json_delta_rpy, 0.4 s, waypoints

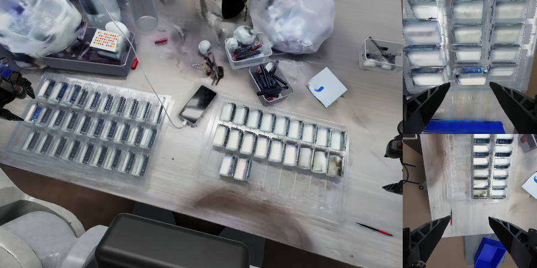R 334 -432 229, 0 0 -100, 100 -5 0, 79. L 324 641 96, 0 0 -100, -100 -2 0, 79. Camera 89 -17 815, 36 9 -93, 24 -97 0

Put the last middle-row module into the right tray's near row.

{"right": {"position": {"x": 0.1, "y": 0.1, "z": 0.2}, "rotation": {"roll": 0.1, "pitch": -0.1, "yaw": -0.1}, "grip": 1.00}, "left": {"position": {"x": -0.5, "y": 0.0, "z": -22.3}, "rotation": {"roll": -0.1, "pitch": 0.0, "yaw": 0.2}}}
